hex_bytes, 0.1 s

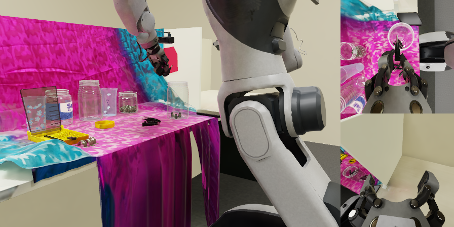R 237 -66 1646, -93 28 23, 25 3 97, 121. L -20 59 1281, 39 78 50, 77 2 -64, 13. Camera 274, 0 19 98, 100 0 0

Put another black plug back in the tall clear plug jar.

80080080080080080000089282881A83E85979AFFF
